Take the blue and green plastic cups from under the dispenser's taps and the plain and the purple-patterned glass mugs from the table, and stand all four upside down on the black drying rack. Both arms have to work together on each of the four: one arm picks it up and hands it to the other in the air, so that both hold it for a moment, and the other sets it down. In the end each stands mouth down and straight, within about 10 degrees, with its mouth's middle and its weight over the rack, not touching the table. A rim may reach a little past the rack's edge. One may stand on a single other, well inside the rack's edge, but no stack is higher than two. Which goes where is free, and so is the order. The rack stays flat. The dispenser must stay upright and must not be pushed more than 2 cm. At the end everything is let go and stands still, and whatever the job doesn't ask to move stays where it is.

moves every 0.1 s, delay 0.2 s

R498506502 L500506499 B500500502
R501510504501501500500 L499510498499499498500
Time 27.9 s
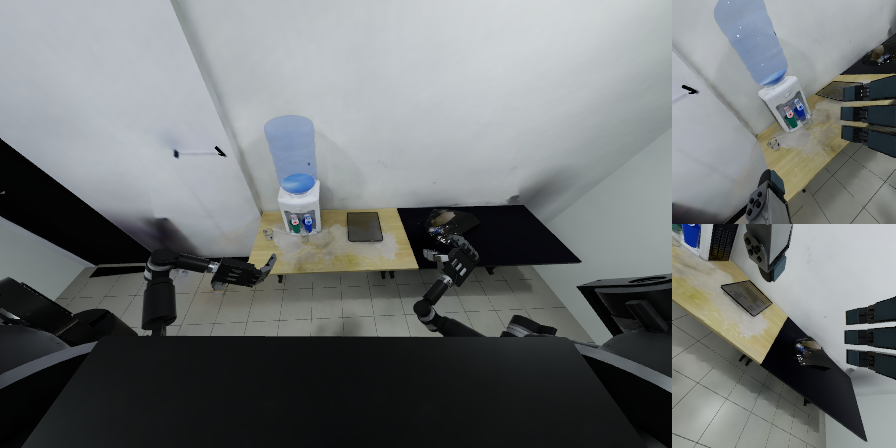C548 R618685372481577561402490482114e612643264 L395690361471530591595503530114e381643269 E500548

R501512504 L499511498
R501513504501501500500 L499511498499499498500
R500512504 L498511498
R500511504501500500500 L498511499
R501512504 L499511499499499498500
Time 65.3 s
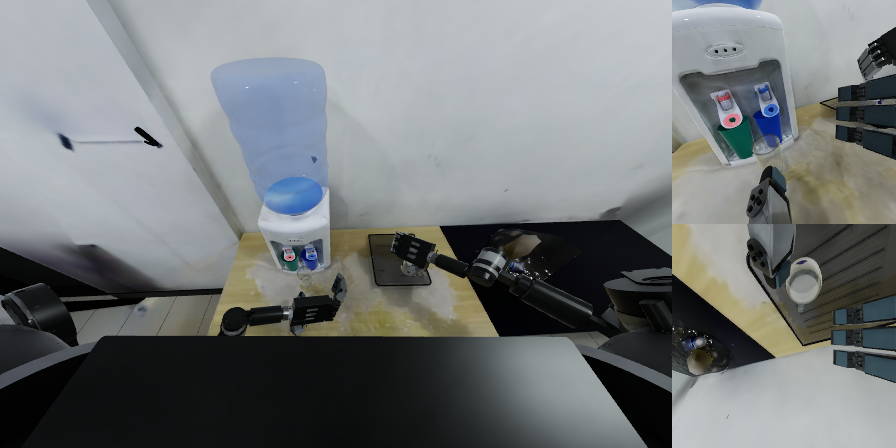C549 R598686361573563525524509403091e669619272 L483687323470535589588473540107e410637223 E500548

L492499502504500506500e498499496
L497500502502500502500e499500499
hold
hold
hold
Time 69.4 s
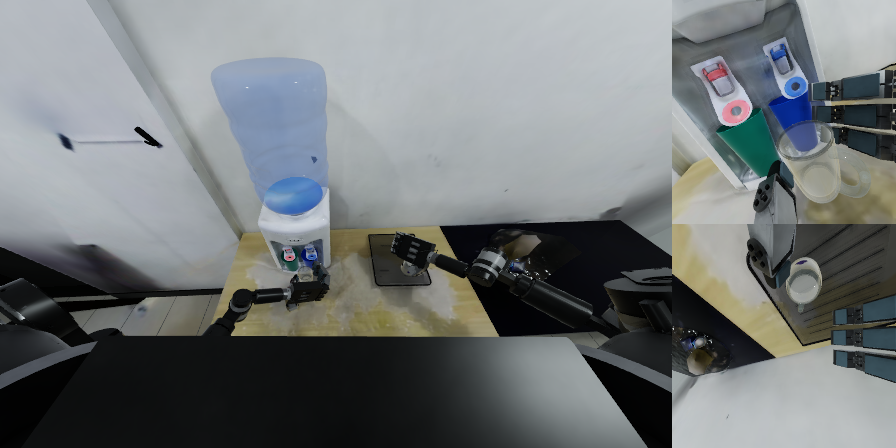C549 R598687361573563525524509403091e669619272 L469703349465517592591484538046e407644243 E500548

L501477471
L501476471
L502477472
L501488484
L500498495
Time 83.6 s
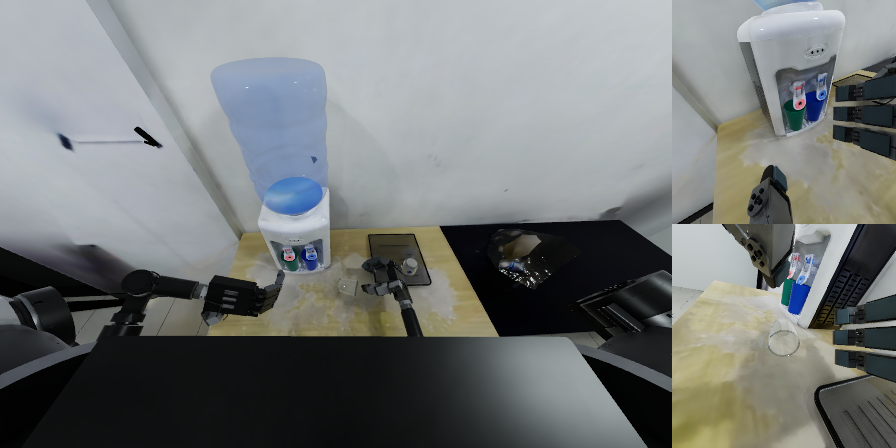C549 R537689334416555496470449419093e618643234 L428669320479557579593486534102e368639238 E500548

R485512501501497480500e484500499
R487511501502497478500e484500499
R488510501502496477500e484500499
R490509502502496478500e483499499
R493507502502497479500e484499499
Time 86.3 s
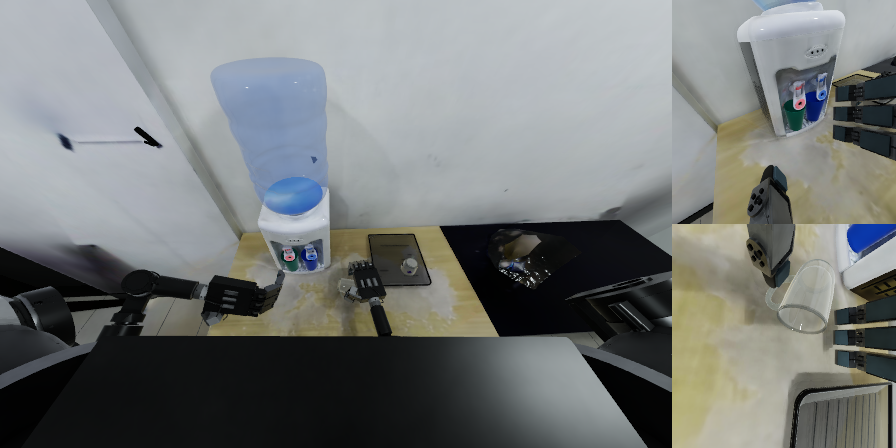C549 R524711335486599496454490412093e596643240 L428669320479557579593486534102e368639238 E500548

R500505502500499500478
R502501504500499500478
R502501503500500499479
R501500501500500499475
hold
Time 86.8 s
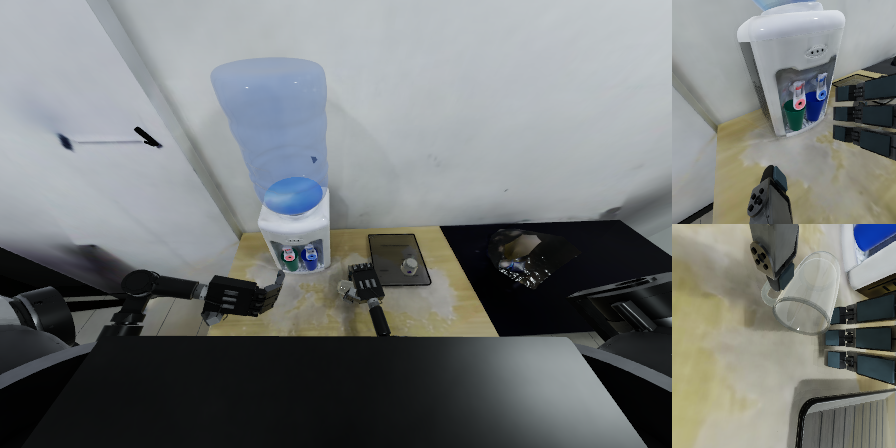C549 R523714336485599496455489411061e595644242 L428669320479557579593486534102e368639238 E500548

hold
hold
hold
R500495500
R500489500
R500477500
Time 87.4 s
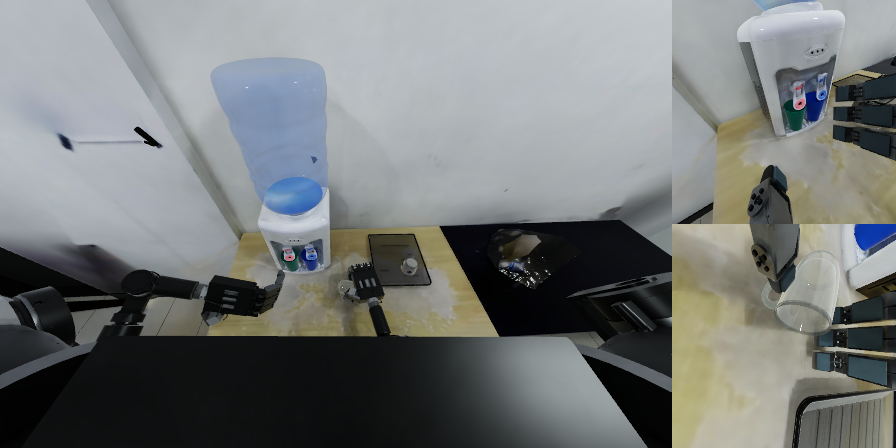C549 R523714336487599496455490411048e595644242 L428669320479557579593486534102e368639238 E500548

R500468500
R500466498
R499464499
R499467498
R499466498
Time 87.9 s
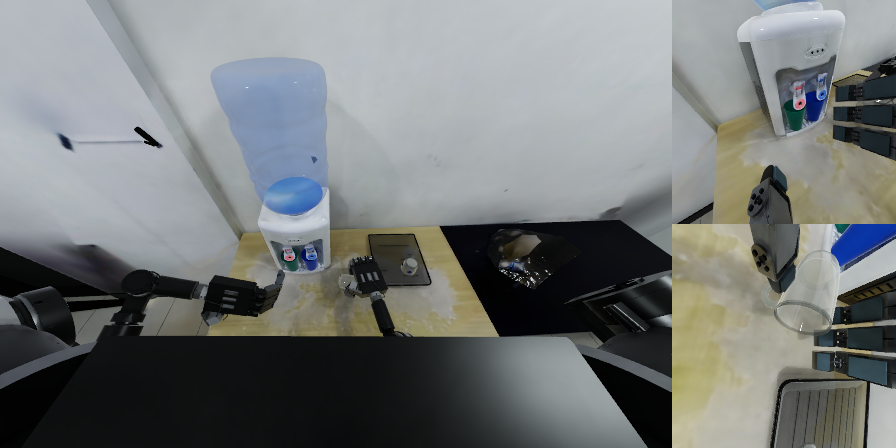C549 R524699336488599497455491411048e598642234 L428669320479557579593486534102e368639238 E500548

R499482498
R499497498
hold
hold
hold
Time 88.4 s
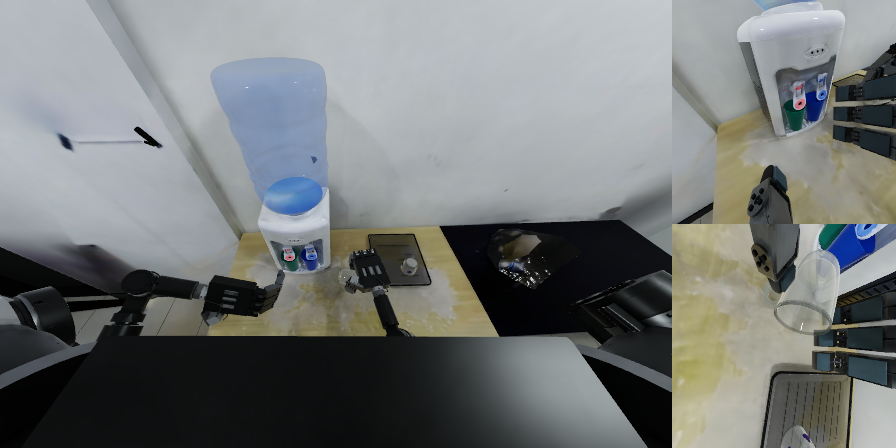C549 R523688336487599496455491411048e597640228 L428669320479557579593486534102e368639238 E500548

hold
R499499501502499500500e503502502
R497497504506496498500e508504507
R495494506510492495500e514506512
R493493507514488492500e519508517
R492494506517485490500e523508521
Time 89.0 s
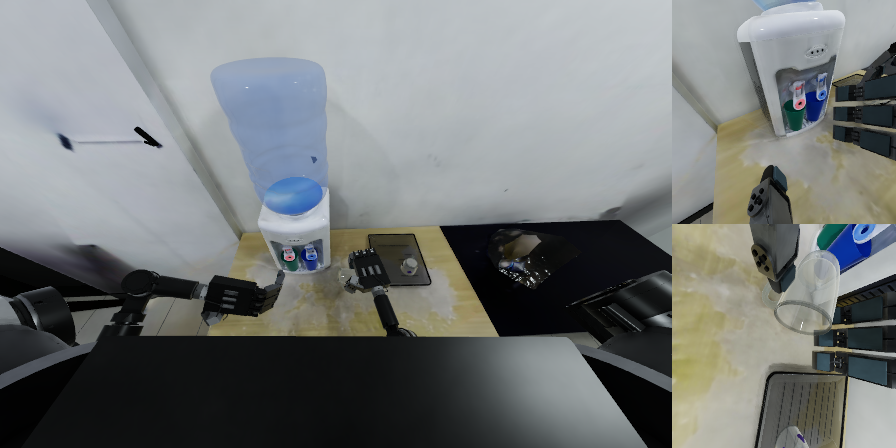C549 R523687337488599501458496409048e599641231 L428669320479557579593486534102e368639238 E500548

R492499502518483489500e526508523
R494505498517481488500e528506525
R497512495515481486500e528504524
R501517493513482486500e525503522
R504518492511484488500e522501519
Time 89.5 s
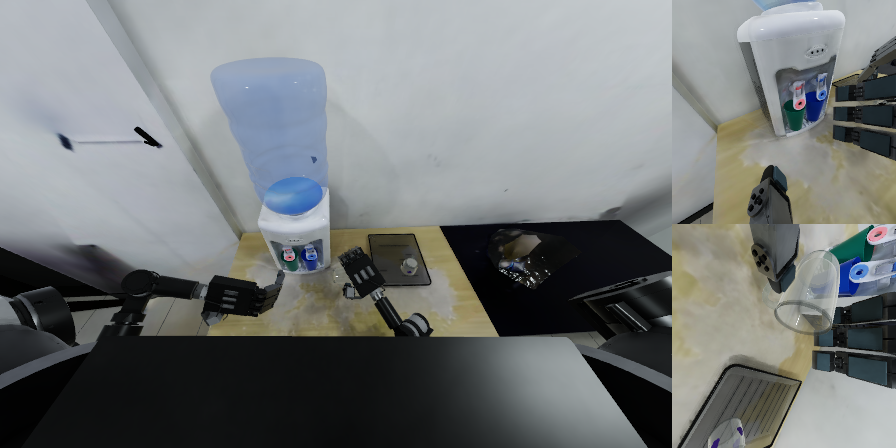C549 R518686338501596529490529405048e612645241 L428669320479557579593486534102e368639238 E500548

R506516494508488491500e517500515
R505511497504493494500e510500509
R503505500502498497500e504500503
hold
hold
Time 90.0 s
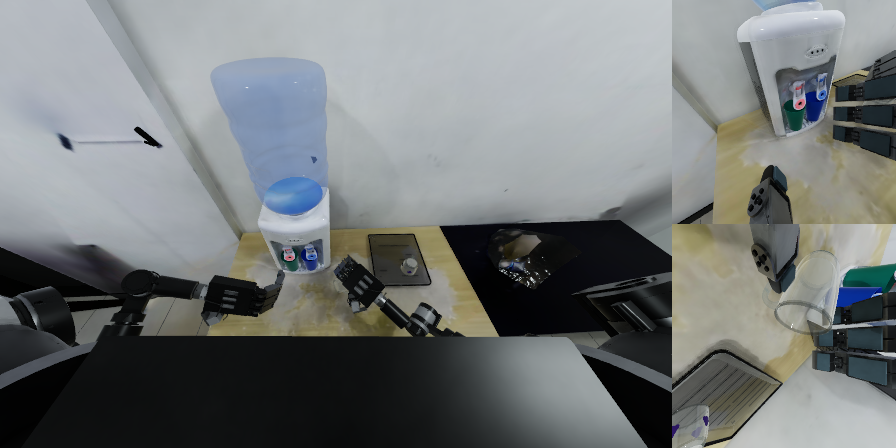C549 R520694334509590543516541410048e621645249 L428669320479557579593486534102e368639238 E500548

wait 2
R499499500501499500500e500500501
R496494502503498500500e500501504
R492489504507496499500e499501507
R488485505511493498500e497501510
R486481505514491498500e497501512
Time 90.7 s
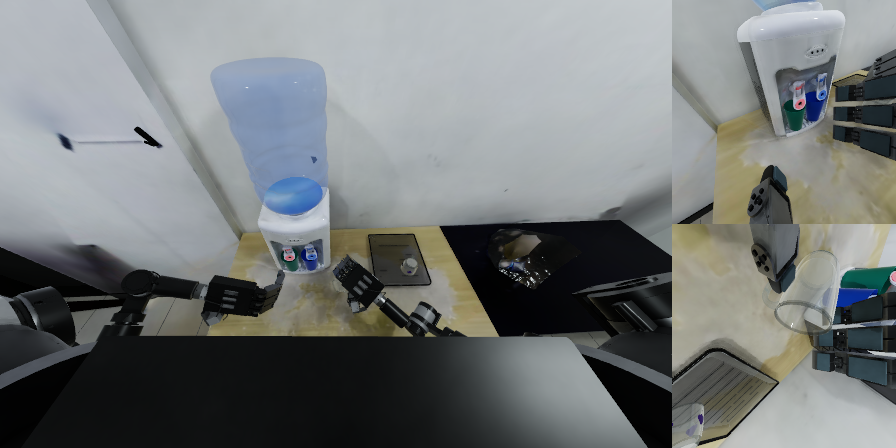C549 R518692335508588547519545413048e621646251 L428669320479557579593486534102e368639238 E500548

R483479504517490497500e496501514
R481478501519488496500e496501517
R479479497520485495500e496500519
R479482495521484494500e495499520
R480487492521483492500e495499521
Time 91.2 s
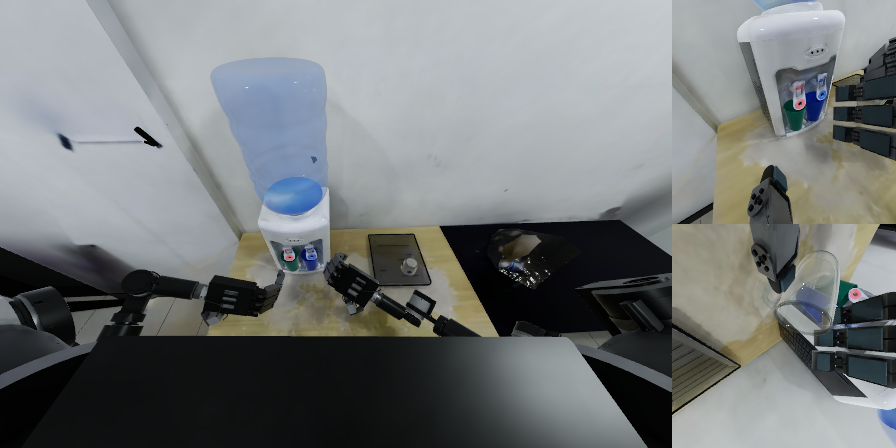C549 R509681336501570571537566435048e619646258 L428669320479557579593486534102e368639238 E500548

R482494489521481491500e495498522
R485500488521480489500e495497523
R489506488520480488500e496496523
R496514490520481486500e496496523
R501519493518482485500e496495521
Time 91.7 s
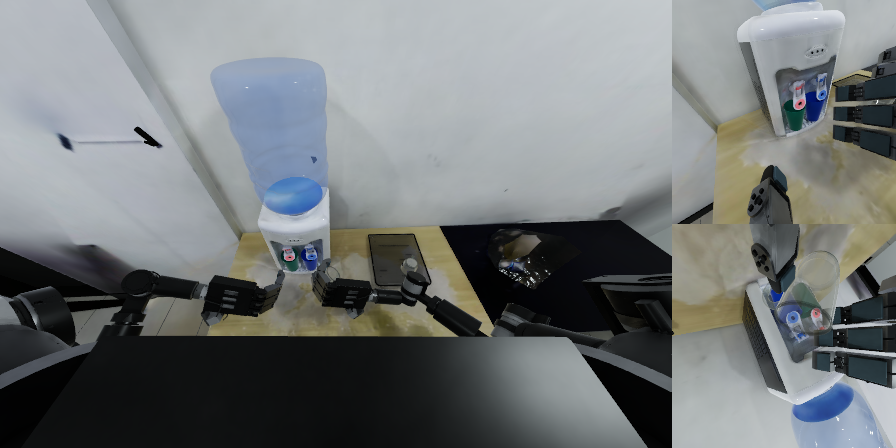C549 R500677331481540589564574481048e617645270 L428669320479557579593486534102e368639238 E500548

R506524497517483484500e496495521
R512526501515485483500e497494520
R516526505514486483500e498494518
R519525508512488483500e497494517
R520523509510490484500e498495514
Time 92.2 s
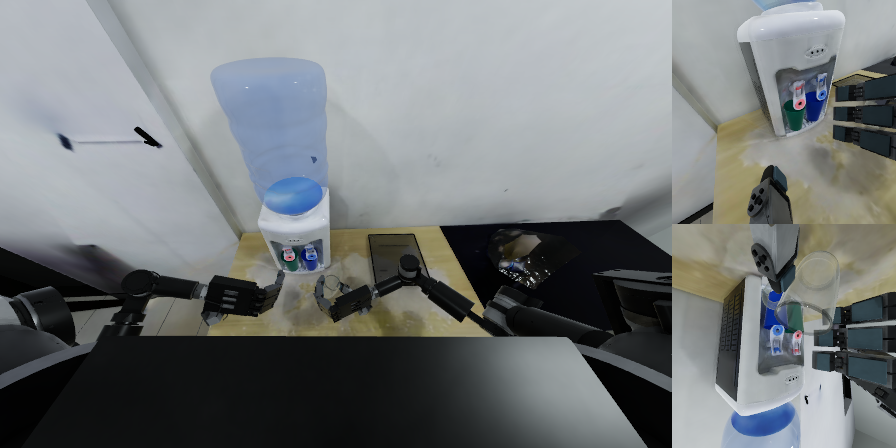C549 R503689328460521589583551525048e615642281 L428669320479557579593486534102e368639238 E500548

R520520511509492487500e498495512
R517516510507494489500e498496510
R513511508504496492500e499497507
R508506505502498496500e499499504
R503502502e500500501
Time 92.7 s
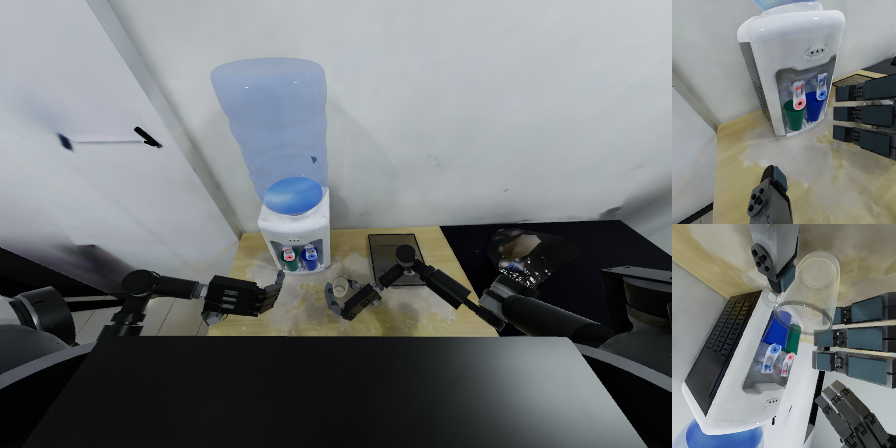C549 R512699333451519585587524544048e614639288 L428669320479557579593486534102e368639238 E500548

hold
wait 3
R500506501
R500512501500500499500
R500514500
R499513500
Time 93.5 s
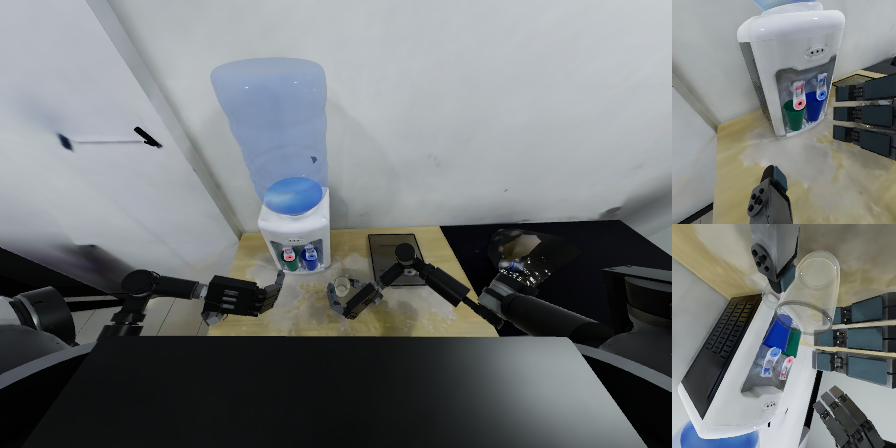C549 R514702334451519585587520545048e613639289 L428669320479557579593486534102e368639238 E500548

R499509500
R500507500
R500505500
R500503500
R501502501500500499540
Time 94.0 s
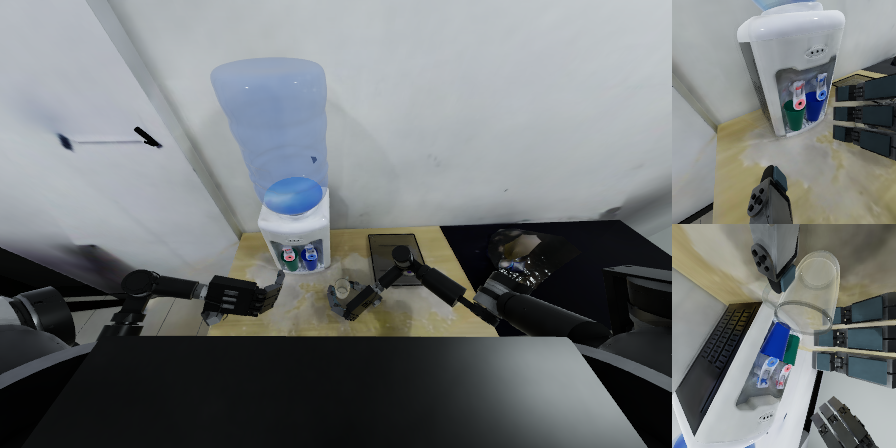C549 R515707335451520585587520545048e610638290 L428669320479557579593486534102e368639238 E500548

R504502502500500499540
R503501501500500500518
R501501500500500500506
R500486500
R500470500
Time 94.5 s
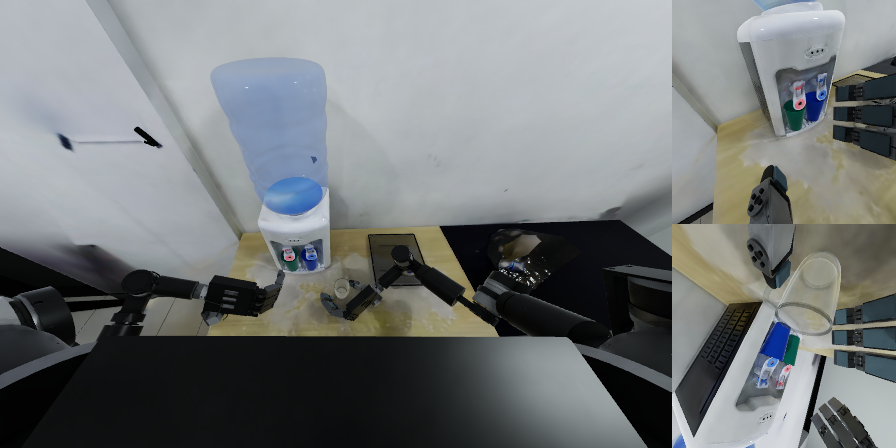C549 R514707335451519585587520546093e610638290 L428669320479557579593486534102e368639238 E500548

R500465500
R500463501
R501464500
R500463500
R500479500
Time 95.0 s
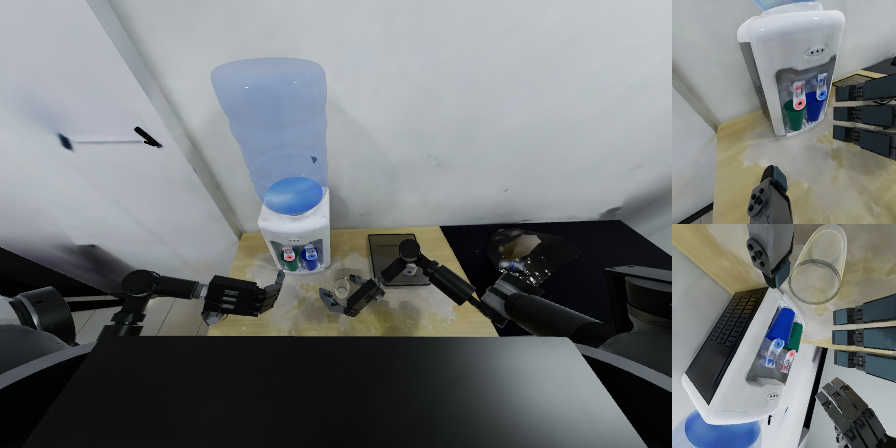C549 R514691334451520585587520546092e616638290 L428669320479557579593486534102e368639238 E500548

R501496500
hold
hold
hold
R500501498e500500500
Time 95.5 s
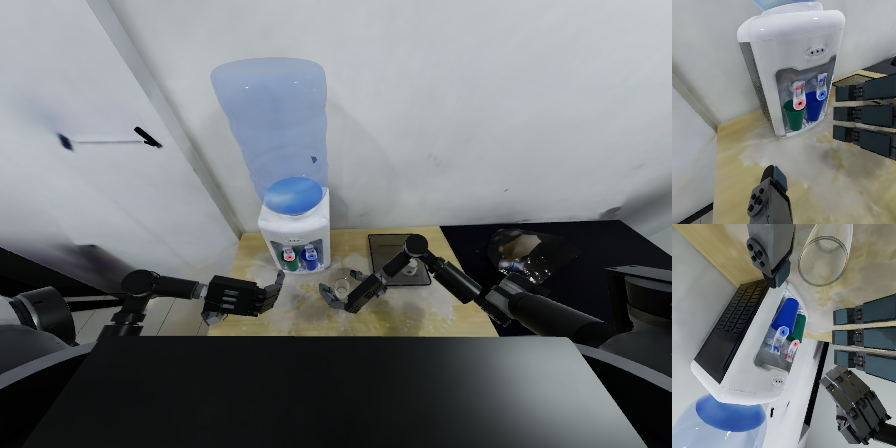C549 R514683335450519585586520546092e619638290 L428669320479557579593486534102e368639238 E500548

R499500492498499502500e502501497
R497499484495499505500e503503494
R496498476493499506500e506504490
R497497470492499508500e509505487
R497495465490499510500e511505484
R497491460488499512500e512506482
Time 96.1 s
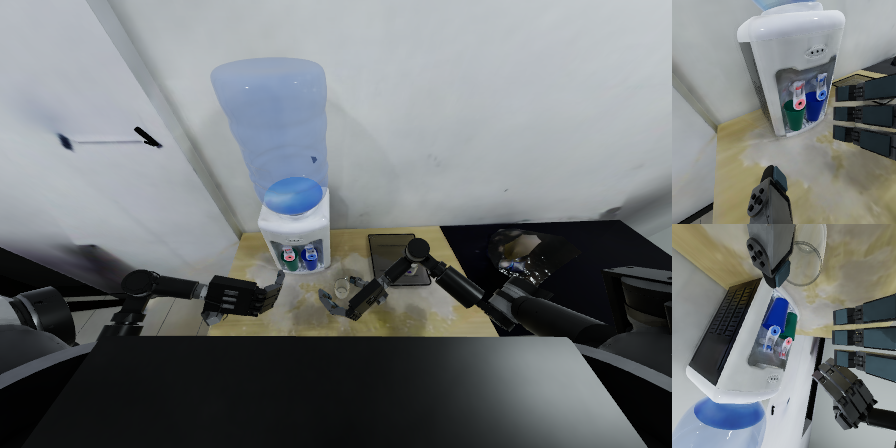C549 R514684328448522583585527546092e620639287 L428669320479557579593486534102e368639238 E500548

R498487459487500513500e514505479
R500483459486501514500e516505477
R503480459485502515500e517504474
R506477462483504515500e518503472
R509474467483505516500e520501472
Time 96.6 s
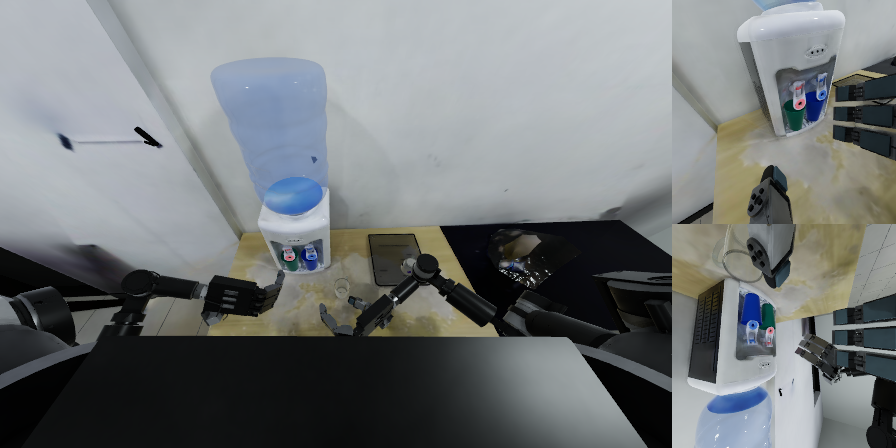C549 R512676305441527577573558536092e628641275 L428669320479557579593486534102e368639238 E500548

R512472472482507516500e520499471
R516471479481509515500e521497470
R520472485481510515500e522495470
R523474492480512514500e522493471
R526476499480513513500e522491471
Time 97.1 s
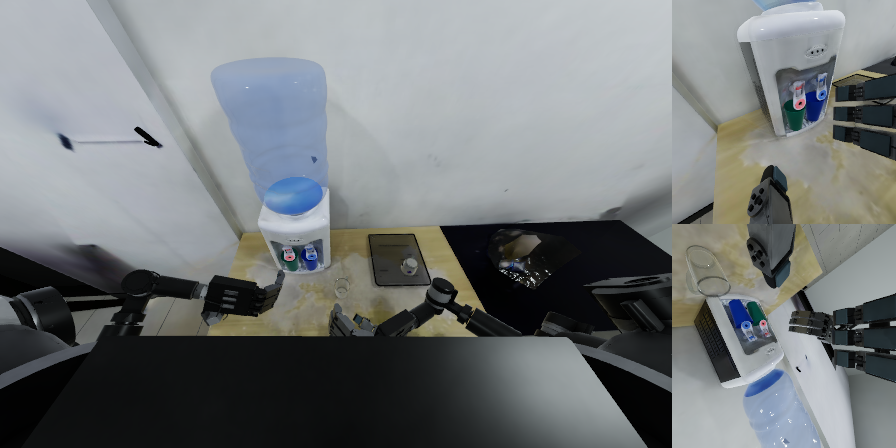C549 R518661290442533574554584504092e639641260 L428669320479557579593486534102e368639238 E500548

R530482503481514511500e522489472
R533485509481516509500e522488473
R534491511481516508500e521486475
R536496512481516507500e519486477
R537501514482515505500e518485479
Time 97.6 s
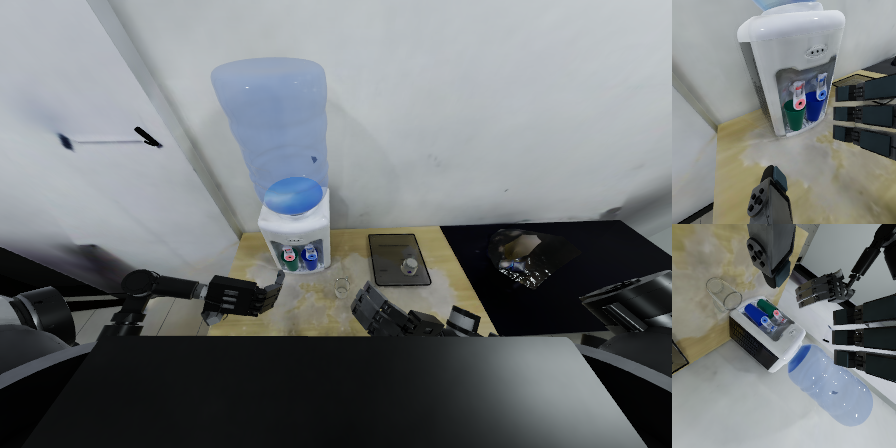C549 R532650291452546575532588465092e649636246 L428669320479557579593486534102e368639238 E500548

R538506513483515503500e517485481
R537509512485514502500e516485483
R535511512486513502500e514486486
R533512509487512501500e513487488
R530512507488511500500e511487489
